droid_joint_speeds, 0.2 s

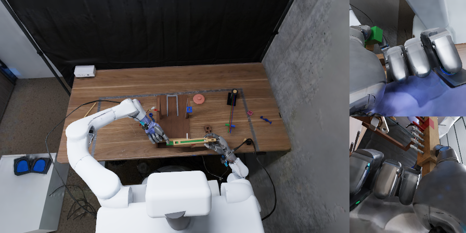R joints -68 -23 -11 -57 57 66 64, 356 -184 146, -3 98 17, -100 -2 -3, 26, tips -60 -149 236, -58 -184 236, -27 -148 136, -6 -149 133, 15 -156 127. L joints -24 47 100 -97 -59 49 -50, 347 25 157, -84 -53 -6, 4 5 -100, 11, tips -50 162 225, -50 182 227, -23 156 128, -4 159 124, 14 165 116. Camera -113 17 1304, 48 -2 -87, -4 -100 0

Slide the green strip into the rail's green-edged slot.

[0.00, 0.00, 0.00, 0.00, 0.00, 0.00, 0.00, 1.00, 0.000, 0.000, 0.000, 0.000, 0.000, 0.000, 0.000, 0.000, 0.000, 0.000, 0.000, 0.000, 0.000, 0.000, 0.000, 0.02, -0.07, -0.02, 0.03, -0.04, 0.04, 0.04, 1.00, 0.000, 0.000, 0.000, 0.000, 0.000, 0.000, 0.000, 0.000, 0.000, 0.000, 0.000, 0.000, 0.000, 0.000, 0.000]
